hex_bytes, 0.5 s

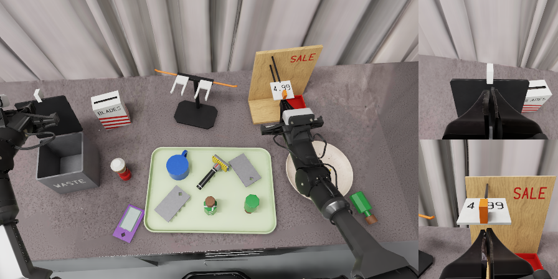R 187 652 440, -16 8 98, 99 1 16, 0. L -433 573 376, -17 51 85, 98 1 19, 0. Camera 848, -2 89 46, 100 2 0

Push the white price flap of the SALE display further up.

8FE7F376580780F7FFFFF800800800800800800FFF
